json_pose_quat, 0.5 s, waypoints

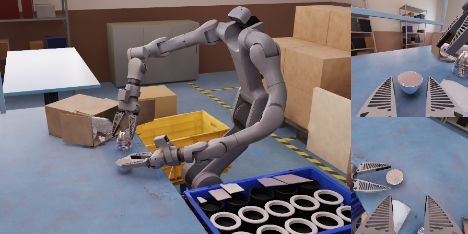R 600 16 127, 34 37 -86, 74 -67 1, 84. L 602 145 52, 79 -56 -25, -58 -82 -1, 87. Camera 968 1747 857, -32 -88 -34, -94 34 0
{"right": {"position": [0.600, 0.016, 0.127], "rotation": [0.103, -0.882, -0.392, -0.241], "gripper": 0.084}, "left": {"position": [0.602, 0.145, 0.052], "rotation": [0.184, 0.752, -0.242, 0.585], "gripper": 0.087}}

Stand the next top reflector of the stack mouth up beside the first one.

{"right": {"position": [0.565, -0.111, 0.123], "rotation": [0.086, -0.908, -0.330, -0.243], "gripper": 0.086}, "left": {"position": [0.518, 0.171, 0.135], "rotation": [0.185, 0.755, -0.239, 0.581], "gripper": 0.088}}
